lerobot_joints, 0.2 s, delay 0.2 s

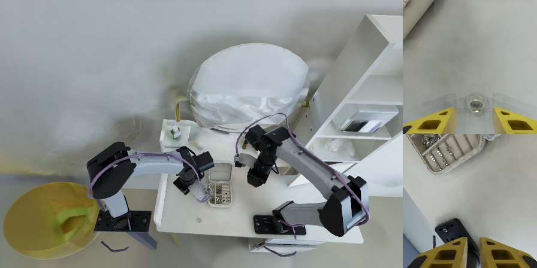R joints 31 73 59 -83 -13 -29, 126 -192 133, -21 14 -97, 83 -49 -25, 10. L joints -62 97 58 -48 -1 70, 139 55 29, 3 -3 -100, -74 67 -5, 31. Camera -191 19 896, 57 -1 -82, 2 -100 3
{"right_j1.pos": 30.8, "right_j2.pos": 72.9, "right_j3.pos": 59.3, "right_j4.pos": -82.6, "right_j5.pos": -13.1, "right_j6.pos": -29.2, "right_grip.pos": 11, "left_j1.pos": -62.1, "left_j2.pos": 97.2, "left_j3.pos": 57.7, "left_j4.pos": -48.2, "left_j5.pos": -0.7, "left_j6.pos": 69.8, "left_grip.pos": 32}

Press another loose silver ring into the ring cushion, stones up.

{"right_j1.pos": 30.7, "right_j2.pos": 72.9, "right_j3.pos": 59.3, "right_j4.pos": -82.6, "right_j5.pos": -13.1, "right_j6.pos": -29.2, "right_grip.pos": 12, "left_j1.pos": -61.7, "left_j2.pos": 100.2, "left_j3.pos": 57.8, "left_j4.pos": -47.3, "left_j5.pos": -0.6, "left_j6.pos": 67.2, "left_grip.pos": 34}
